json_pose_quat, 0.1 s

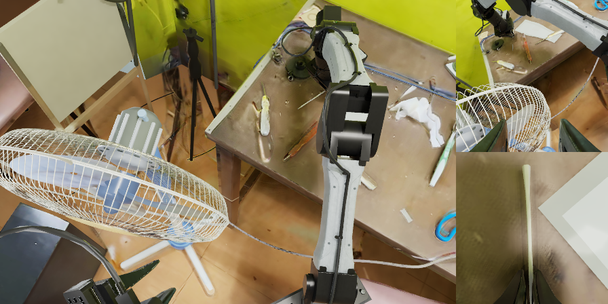R 456 -542 14, 7 -34 -94, -99 -17 -1, 8. L 111 17 327, 33 -83 -45, -90 -14 -41, 37. Camera 14 -34 796, 42 -20 -88, -42 -91 0
{"right": {"position": [0.456, -0.542, 0.014], "rotation": [0.110, 0.752, -0.635, 0.136], "gripper": 0.008}, "left": {"position": [0.111, 0.017, 0.327], "rotation": [0.183, 0.571, -0.630, 0.493], "gripper": 0.037}}

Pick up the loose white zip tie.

{"right": {"position": [0.454, -0.539, 0.011], "rotation": [0.109, 0.753, -0.636, 0.130], "gripper": 0.000}, "left": {"gripper": 0.035}}
